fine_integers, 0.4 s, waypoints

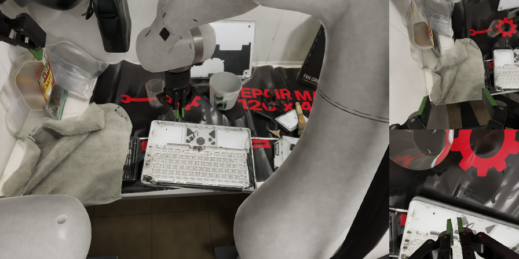R 470 -53 69, -14 -5 -99, 36 -93 -1, 12. L 345 269 371, 43 -1 -90, -2 -100 0, 87. Camera -125 -5 694, 64 -11 -76, -10 -99 6
46991,-5324,6877,30619,5646,-2360,1218,34498,26902,37073,30633,-348,6870,8727

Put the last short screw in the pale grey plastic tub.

44424,-1569,3854,30882,4073,-2669,1272,34499,26902,37073,30633,-348,6870,8738
